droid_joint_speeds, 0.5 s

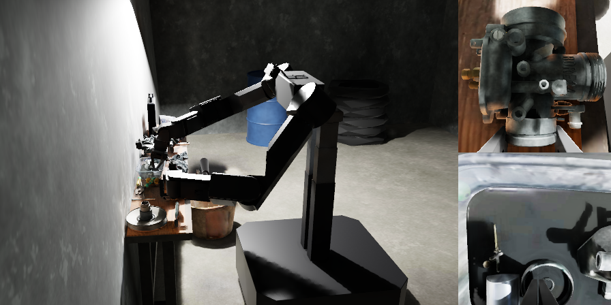R joints -56 34 70 -79 -70 -41 66, 659 -230 34, 27 2 -96, -1 -100 -2, 1. L joints 43 -20 -39 62 40 -68 -46, 591 53 29, 1 -70 -71, -100 -1 0, 32. Torso joints 200. Base. Camera 621 1688 796, -14 -93 -34, -99 15 0

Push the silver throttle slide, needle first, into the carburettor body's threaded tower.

[0.07, 0.00, -0.01, 0.03, 0.05, 0.00, -0.22, 0.98, 0.00, 0.00, 0.00, 0.00, 0.00, 0.00, 0.00, 1.00, 0.000, 0.000, 0.000, 0.000]
